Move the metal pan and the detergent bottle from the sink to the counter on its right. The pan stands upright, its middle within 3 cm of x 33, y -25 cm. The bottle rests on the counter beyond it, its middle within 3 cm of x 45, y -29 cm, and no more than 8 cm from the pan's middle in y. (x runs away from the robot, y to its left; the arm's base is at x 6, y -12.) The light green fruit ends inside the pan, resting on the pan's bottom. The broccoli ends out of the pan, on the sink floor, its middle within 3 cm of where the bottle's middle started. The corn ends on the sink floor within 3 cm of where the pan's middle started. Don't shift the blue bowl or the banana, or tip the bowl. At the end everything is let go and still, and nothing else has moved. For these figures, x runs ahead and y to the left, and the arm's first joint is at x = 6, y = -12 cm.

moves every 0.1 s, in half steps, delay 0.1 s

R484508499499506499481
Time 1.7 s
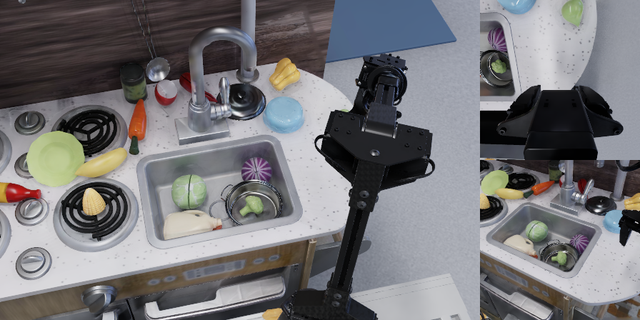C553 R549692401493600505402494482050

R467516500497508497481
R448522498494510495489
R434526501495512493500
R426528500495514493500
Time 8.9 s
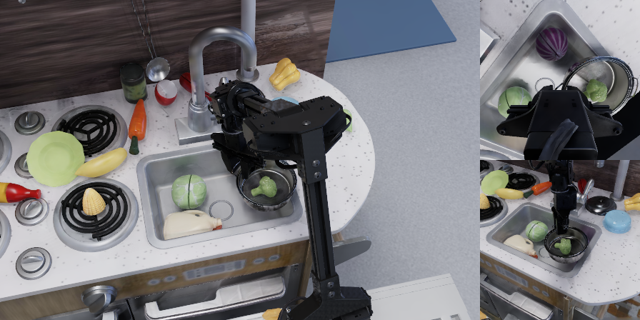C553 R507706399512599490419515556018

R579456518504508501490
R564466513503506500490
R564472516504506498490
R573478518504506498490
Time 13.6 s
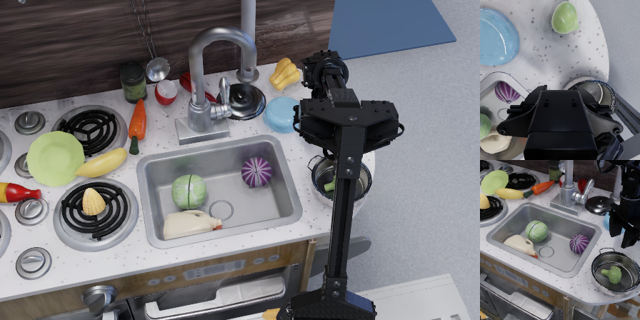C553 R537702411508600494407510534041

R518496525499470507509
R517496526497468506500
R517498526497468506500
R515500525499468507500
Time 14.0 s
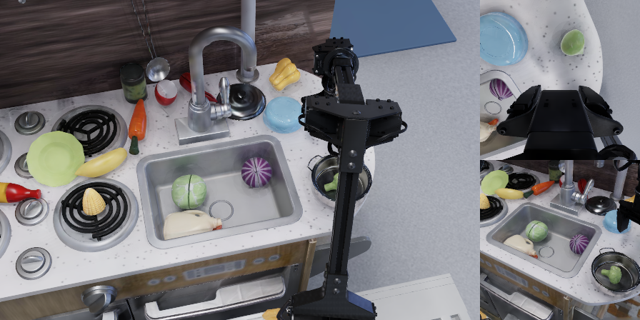C553 R541701417506600497401507510049

R514500526499468507500
R517502526497468506500
R517504526499466507500
R515506525499468507500
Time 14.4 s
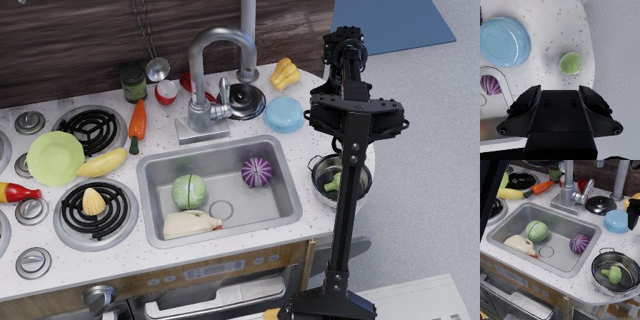C553 R544700424504600499402503483049

R509506514499484504500
R506506511499486504500
R505508513499480504500
R503510511499484504500
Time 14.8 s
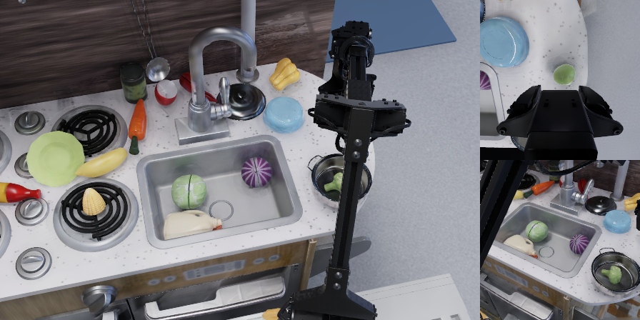C553 R547701428502600500405502468049

R503508506497490503500
R502508504497490503500
R500512506500486503500
R500514503502486504500
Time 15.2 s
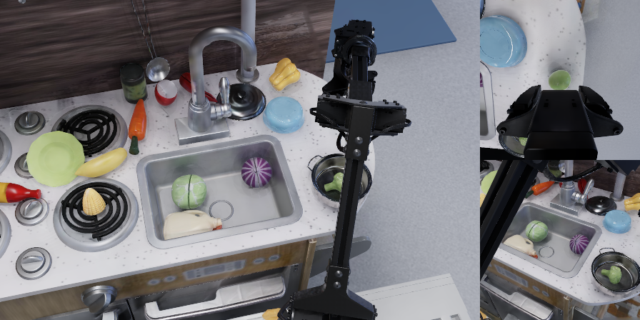C553 R548703429502600500409502460049

R499514504502490504500
R499508501
R499506501
R496502502
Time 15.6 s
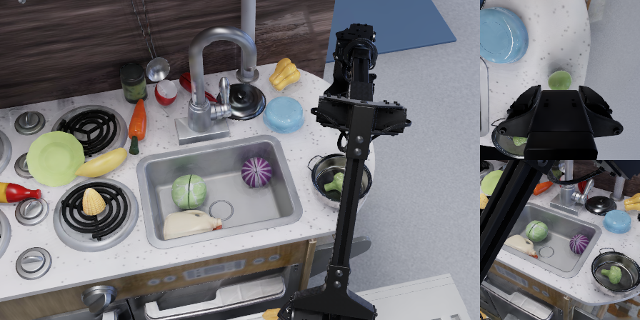C553 R548704429501600499410500456049

R497502503
hold
R496502502
hold
hold
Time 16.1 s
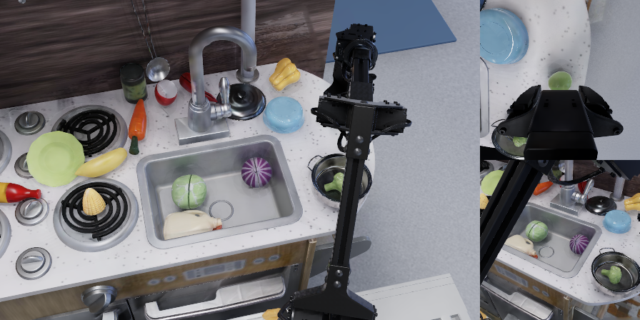C553 R547704429500600500410500456049

hold
R499514499
R500526497
R498522496
R498522493
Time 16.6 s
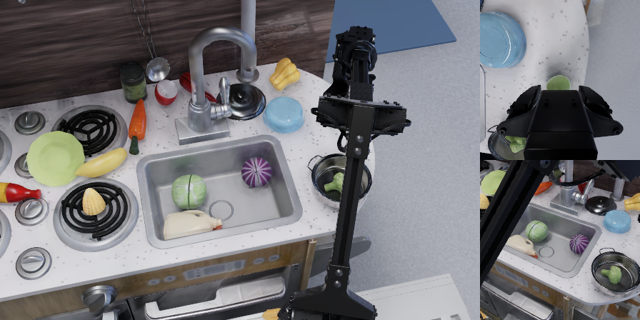C553 R548707430500600501410501455049

R500522494
R500520494
R500518494
R498518496
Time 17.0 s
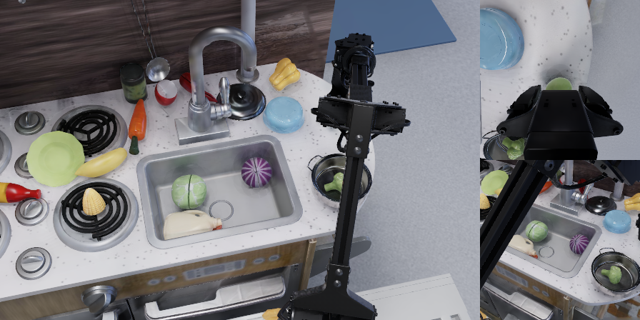C553 R548710430500600502411501455049

R500514494
R500516494496500502494
R498516496497500500494
R500512494497500500489
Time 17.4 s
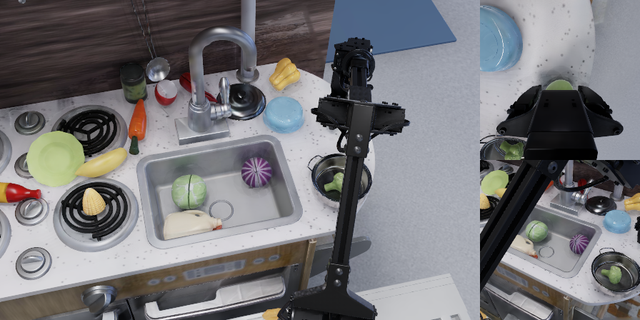C553 R547713430500600500411500455045

R500504497497500500489
R500504497497500500489
R500504494497500500489
R500504494497500500494
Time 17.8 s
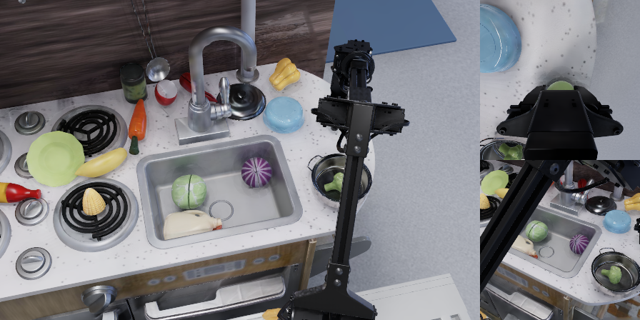C553 R547713430500600501411500455036

R500504494497500500494
R500502497500500500494
R500502497497500500504
hold
hold
R500504497
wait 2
R497484500
R493468502
R483458495500510500500
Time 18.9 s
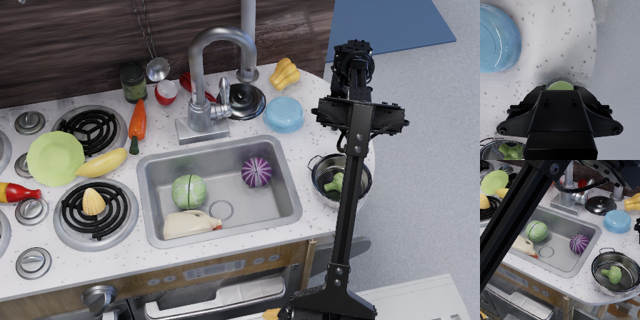C553 R547713429499600498411499455036

R474454493504522498500
R467458486506528500500
R457472479504528501500
R455482478503530500500
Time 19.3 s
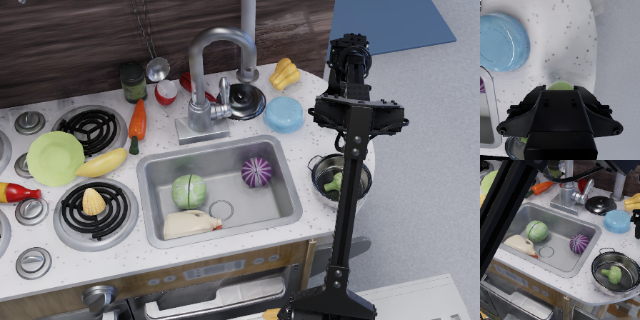C553 R543708425499600497404499474036

R457482482506530500500
R455486481506530500500
R455486478504530501500
R455490478504530501500
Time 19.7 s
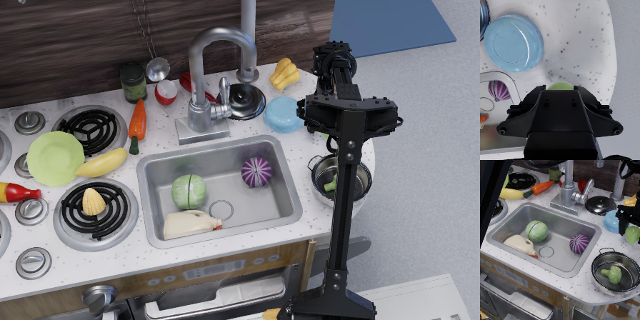C553 R536707420500600498400500498036

R457494479504530501500
R462500482503526500500
R467504486504522501500
R477500492504514501500
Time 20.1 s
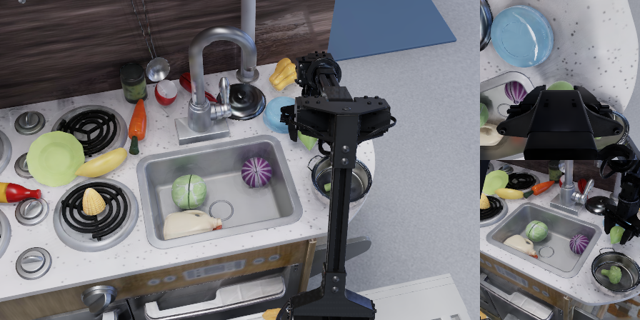C553 R530709415500600498402501518036

R484502496503508500500
R490504499503506500500
R490506499503504500500
R491508498503504500500
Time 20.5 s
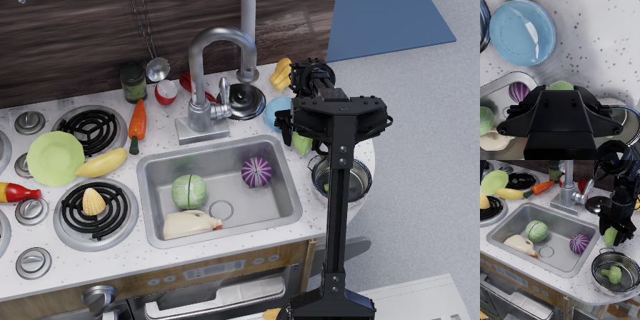C553 R528710415500600498403500523036

R491504498
R494504500
R496508502
R496512502
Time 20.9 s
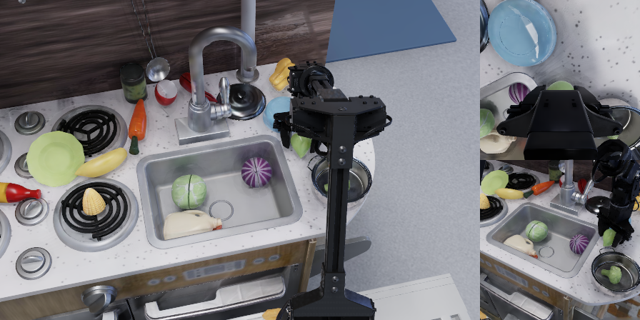C553 R528712414500600499403500523036

R496506502
R496500502
R496498502
R496498502
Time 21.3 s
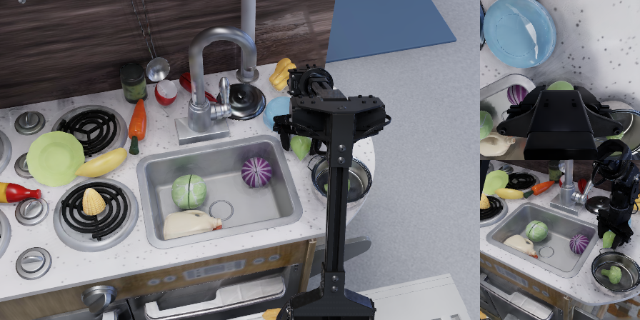C553 R528713414500600499403500523036

R496498502
R496498502
R494498500
R497498500
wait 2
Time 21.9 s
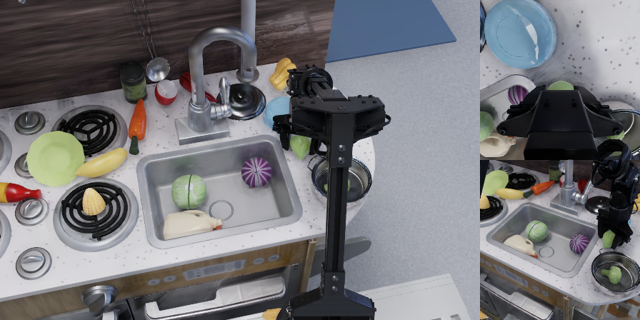C553 R527713414500600499403500524036

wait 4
R500498500500502500514
R500496500500502500509
hold
hold
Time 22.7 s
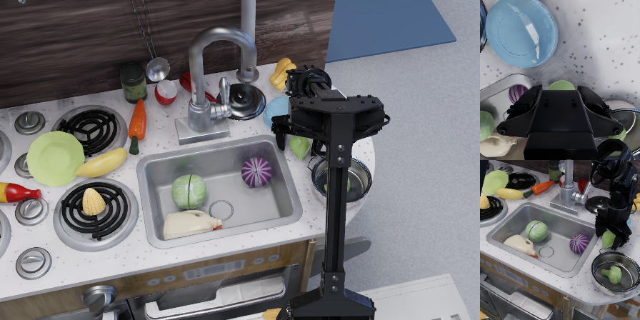C553 R527713414500600499403500524045

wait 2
R500478500
R499458501
R489446498500510500500
R480444489497520500500
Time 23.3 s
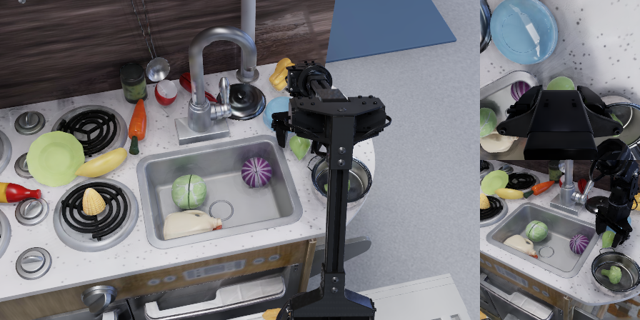C553 R527708413500600498404501528045

R469456480496524499489
R461472475493530499489
R456486468490530496494
R456498462489530498500
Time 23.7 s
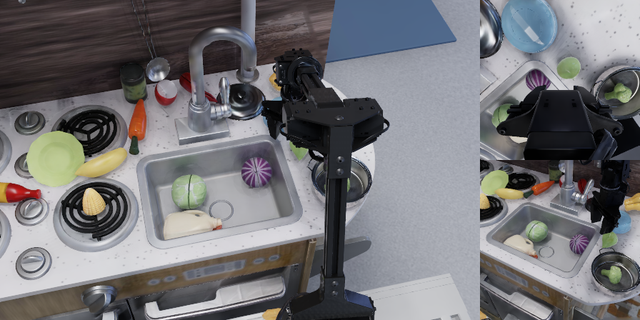C553 R520702409501600494413503550035

R456504462489530498500
R456508462487530496500
R456514465488530495500
R456518462488530495500
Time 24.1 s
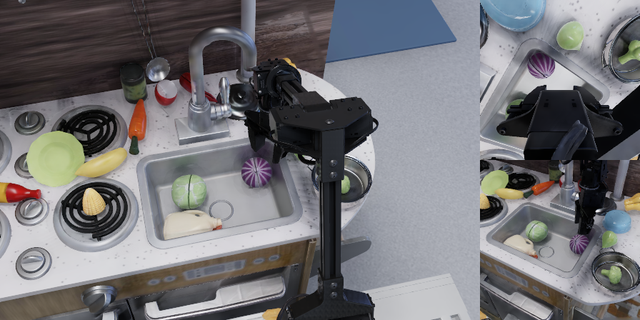C553 R511704402502599487428510569035

R458518463487530493500
R458518463487530493500
R459522465490530493500
R460524463488528492500
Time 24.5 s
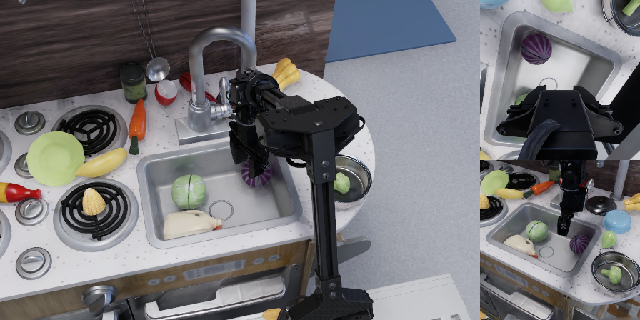C553 R503707395502598481449517584035

R460526466488530492500
R463528466490530493500
R478520477494514495500
R482520481494512495500
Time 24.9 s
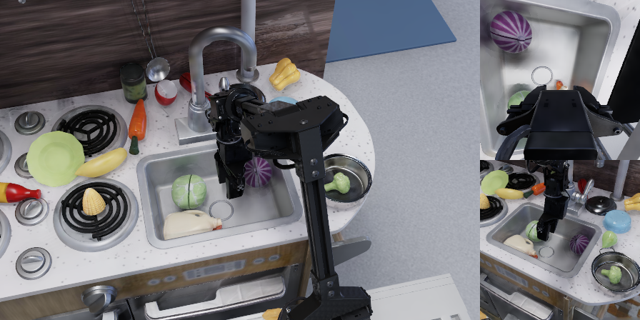C553 R496711389503596474466526590035

R481522482494520495500
R485520484496516496500
R488518486496512496500
R491518489497512497500
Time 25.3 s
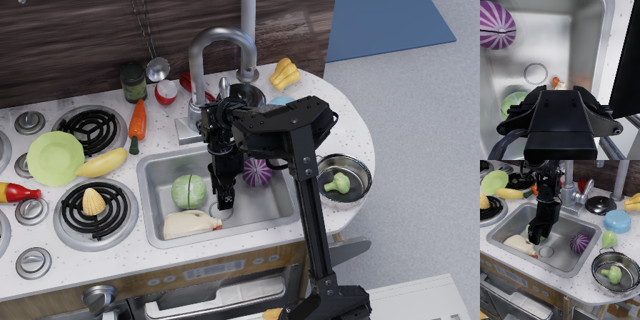C553 R493714386504596471479529593035

R493518490497510497500
R495514490497508497500
R495514493497508497500
R497516494497508497500
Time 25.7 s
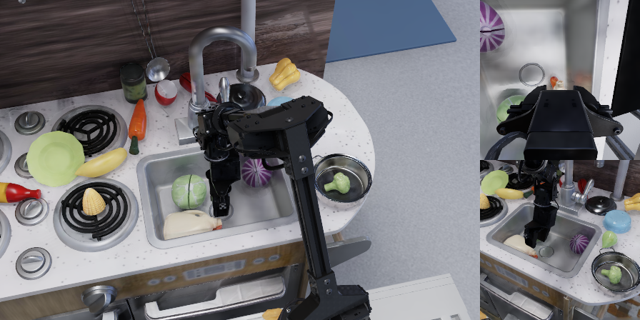C553 R492717384504595469486532594035

R498518493497508497500
R496512496499508499500
R498508496
R499504499
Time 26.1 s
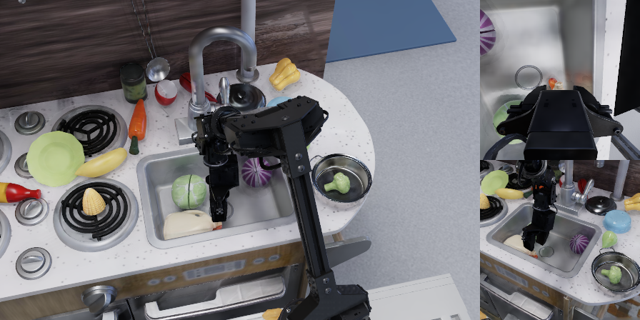C553 R492719383504594467491533594035

hold
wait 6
R500508500
R500516497
R501520496
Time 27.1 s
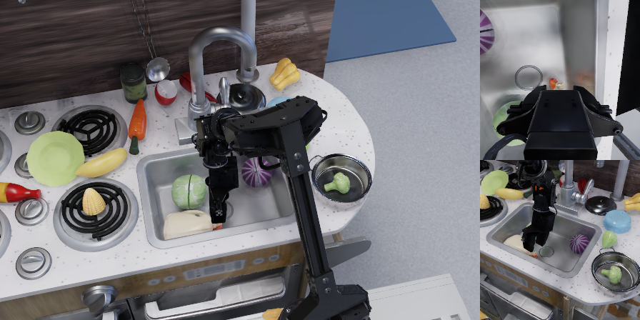C553 R492721383504595468491533594035

R500518494
R500510494
R500510494
R500512494
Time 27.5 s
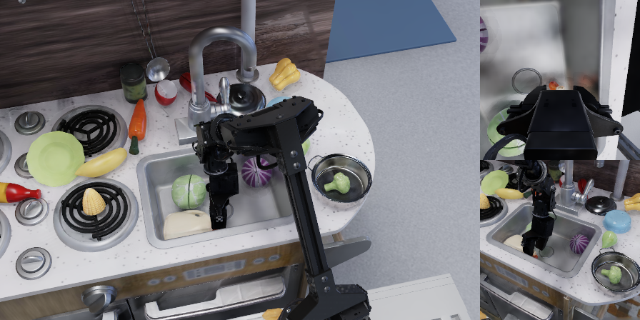C553 R492724382504595468492533594035

R500512494
R500512494
R500506497501498501494
R500502497500498500494
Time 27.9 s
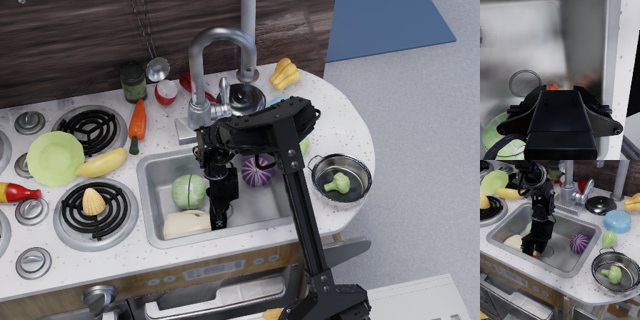C553 R492726382504595468492533594032

R500500500500498500489
R499498501500498500489
R500498500500500500489
R500498500500498500489
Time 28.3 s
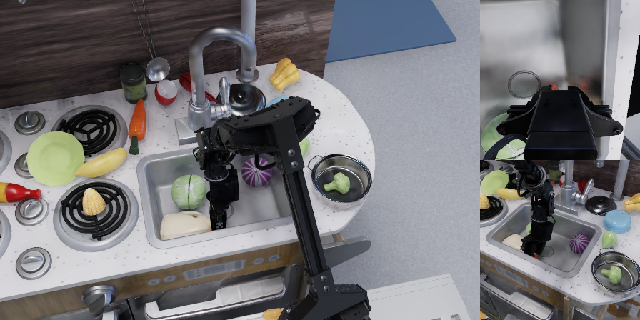C553 R492726381504595468492533594019

R500498500500498500490
R499498501500500500491
R500500500500500500491
R500498500500500500494
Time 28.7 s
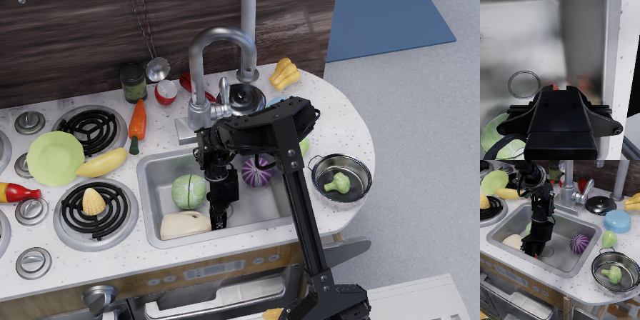C553 R492726381504595468492533594017

R500500500500500500504
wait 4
R504484501
R509468502
R514452508
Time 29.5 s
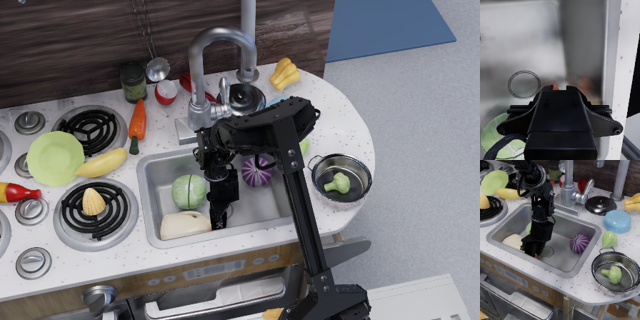C553 R492724382503595468492532594017

R520440508
R539432514501506501500
R556424519502512504500
R566436526503514506500
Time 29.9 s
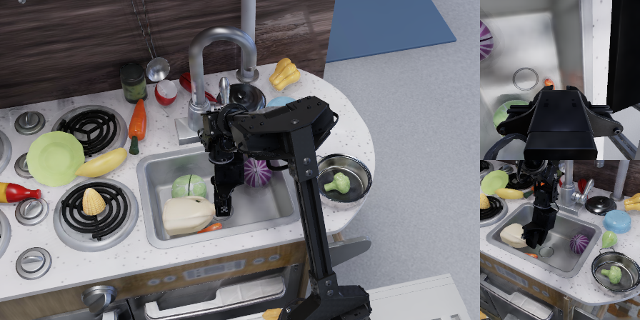C553 R496712383501595468494532595017

R569454526504514504500
R566464520503512503500
R570472521500510503500
R576478524500512503500
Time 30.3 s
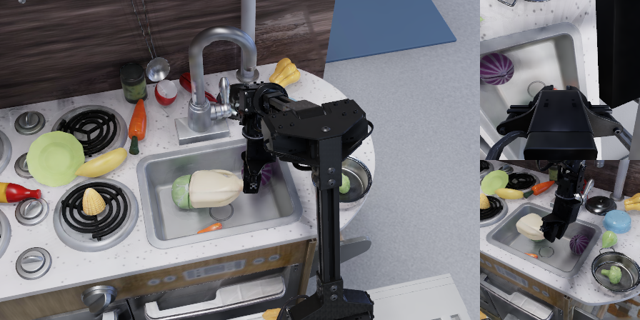C553 R508705387495595469499531595017

R573484527501512501500
R572484531501512501500
R572486534500512503500
R571490533500512503500
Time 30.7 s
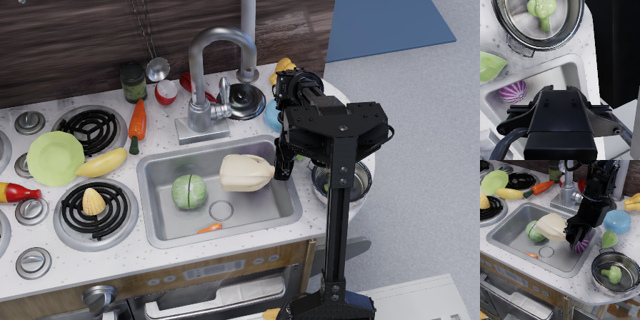C553 R520701393491595471505529595017

R571494535500512503500
R569492540499512504500
R565492539499512504500
R564494540499510504500
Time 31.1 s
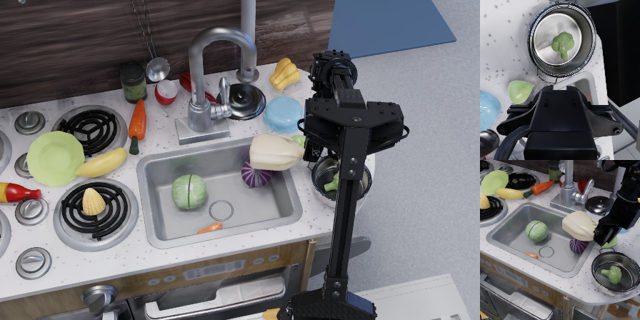C553 R532700401486595472511530595017

R564494543499510504500
R561494540500512503500
R562498541499512504500
R563500544499510504500
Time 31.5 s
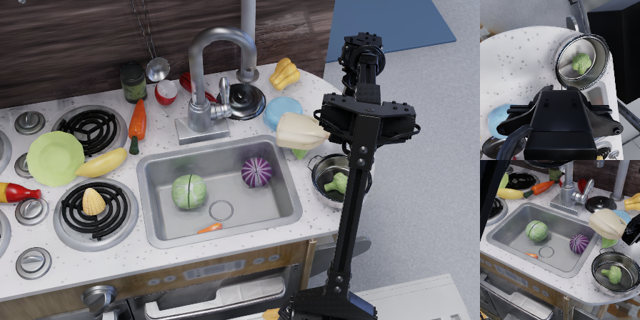C553 R543698410483595472516530594017

R552504535500508503500
R551512531499508504500
R554516533497508506500
R551530528499510504500
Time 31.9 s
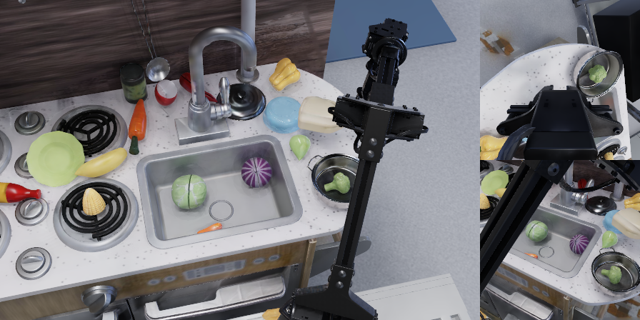C553 R552699418480594473520531593017

R540540518499510504500
R524526506499506504500
R514524502
R511524502
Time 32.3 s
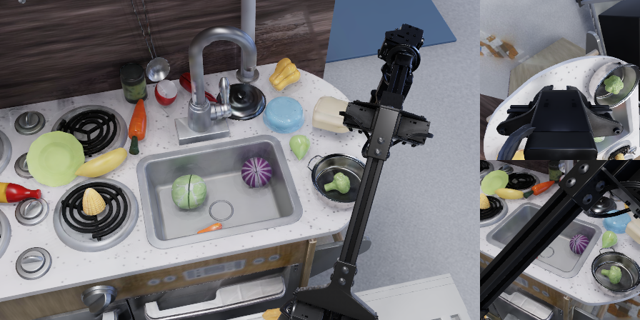C553 R557705420477594473523532592017

R511524502
R510522501
R510518501
R510516501
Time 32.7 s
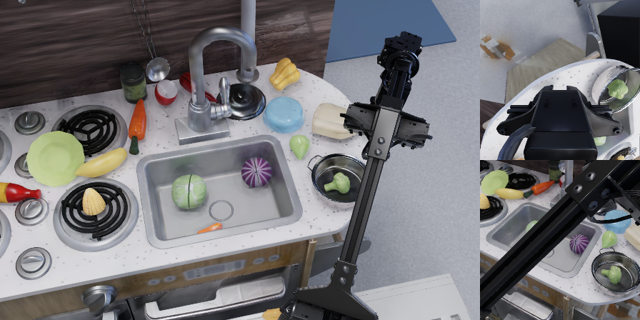C553 R557709420476593471523534591017

R508514500
R508514500
R508516500
R508520500
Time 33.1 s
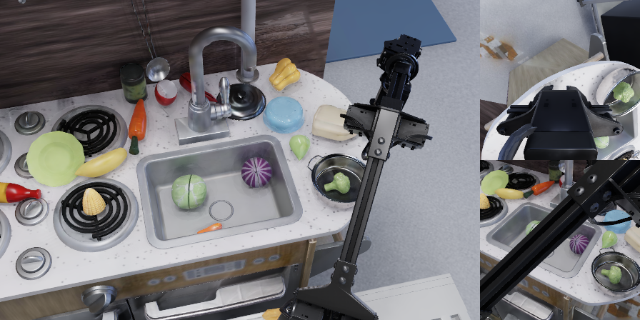C553 R557711420477593473523532592017

R507514498
R508508500
R508502500
R508502500
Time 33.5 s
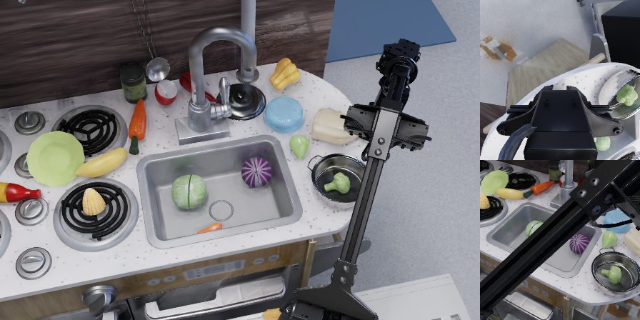C553 R557713420477593472523533592017

R508504500
R508502500
R508502500
R504502498
hold
